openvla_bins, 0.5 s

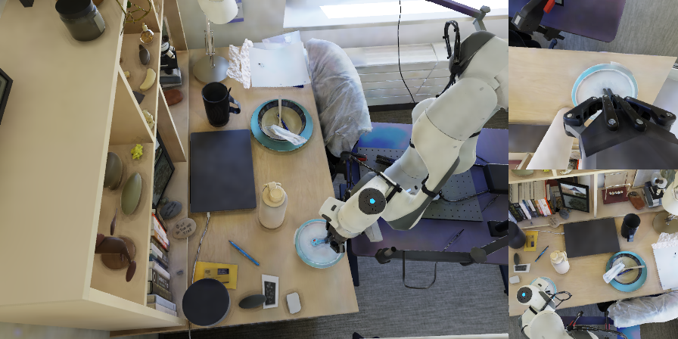R 251 237 1155, -12 47 87, 13 88 -45, 7. Camera 1231, 1 -45 -89

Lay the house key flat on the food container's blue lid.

127 128 128 127 127 128 6
